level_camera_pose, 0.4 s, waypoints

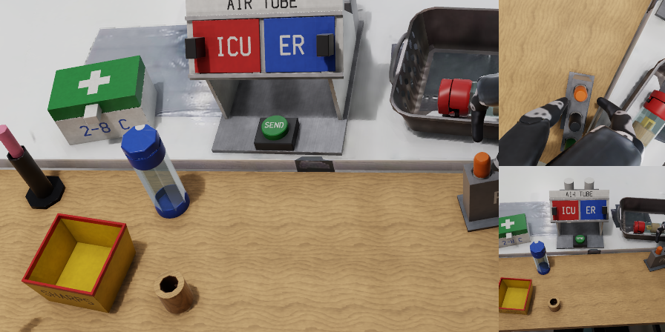R 115 610 480, -25 97 -5, -24 -2 97, 34, tips 8 90 166, 8 144 176, -5 102 119, -25 104 120, -43 106 119. L -398 607 331, 94 -1 35, -35 0 94, 95, tips -18 68 167, -20 175 170, -2 100 118, 18 103 120, 36 106 119. Camera 693, -17 76 63, 98 22 0
R529652370475597495476498597034t500500500i500500500m500500500r500500500l500500500 L400652333594499535465500594095t500500500i500500500m500500500r500500500l500500500

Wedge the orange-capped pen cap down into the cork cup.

R528656369474596495475498597032
